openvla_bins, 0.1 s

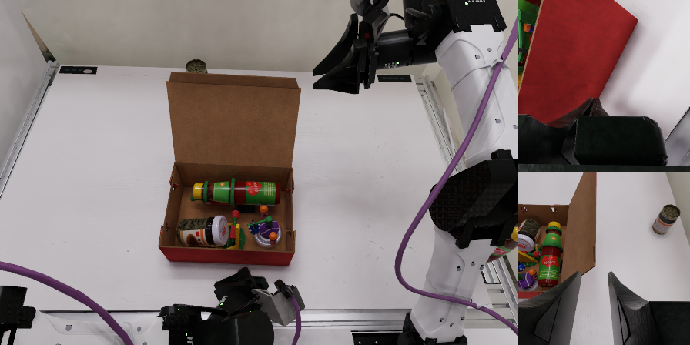R 109 -175 575, -97 7 22, 4 -88 47, 30. L -24 202 643, 43 -37 82, 39 90 20, 3. Camera 702, 4 -51 -86

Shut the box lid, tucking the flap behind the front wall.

126 127 129 128 128 128 86 128 128 129 128 128 128 7
